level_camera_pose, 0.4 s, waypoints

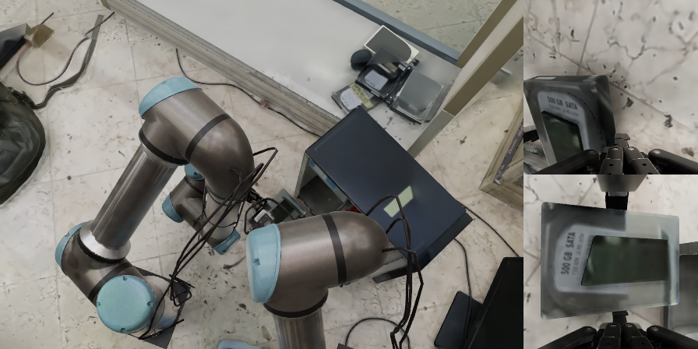R 89 1381 249, 22 94 26, 68 -34 65, 0. L 2 1388 342, 53 84 -10, -51 41 76, 0. Camera 1436, 0 96 30, 100 0 0
R522845312522594526568466565000 L501847336553584490449541576000

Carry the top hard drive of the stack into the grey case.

R525845309522594527569465563000 L506847330554583488452542577000
